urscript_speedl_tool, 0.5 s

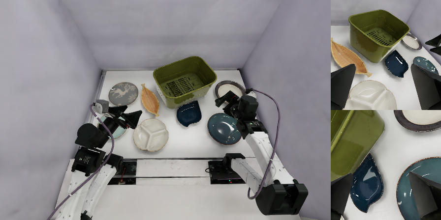R 329 667 417, 3 47 88, 83 48 -28, 93. L -151 534 307, 50 -6 87, 79 -38 -48, 94. Camera 854, 0 87 49, 100 0 0

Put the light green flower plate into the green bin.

speedl(in_tool([-0.008, 0.068, -0.026, -0.05, -0.07, 0.05]), a=5) # right
rq_move(139) # right
speedl(in_tool([-0.030, -0.086, -0.021, 0.31, -0.05, -0.21]), a=5) # left
rq_move(140) # left
